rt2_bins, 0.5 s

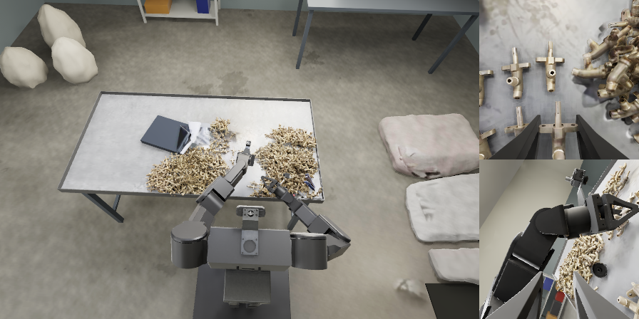R 442 -76 132, 60 79 14, 38 -13 -91, 30. L 618 14 33, 54 -11 -83, -18 -98 1, 35. Camera -194 29 1373, 52 2 -86, 5 -100 1

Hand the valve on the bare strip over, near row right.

0 128 128 128 130 129 127 177 128 125 126 128 128 128 255
